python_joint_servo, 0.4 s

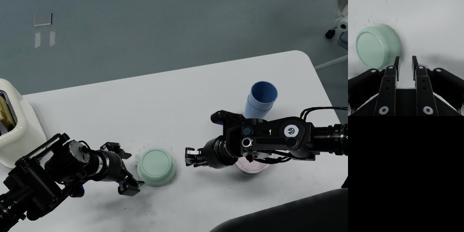R joints 74 -23 -10 85 -19 7 -31, 374 -56 73, 22 41 -89, -20 -87 -45, 22. L joints -65 28 1 -70 -54 23 32, 391 104 58, 12 -49 -86, 97 24 0, 87. Camera 87 60 914, 46 -10 -88, -21 -98 0
right.servo_j([1.284, -0.398, -0.173, 1.478, -0.331, 0.121, -0.537])
right.gripper.move(0.022)
left.servo_j([-1.129, 0.481, 0.016, -1.229, -0.937, 0.398, 0.560])
left.gripper.move(0.087)

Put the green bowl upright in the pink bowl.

right.servo_j([1.291, -0.377, -0.191, 1.461, -0.287, 0.092, -0.510])
left.servo_j([-1.129, 0.481, 0.017, -1.228, -0.936, 0.399, 0.560])
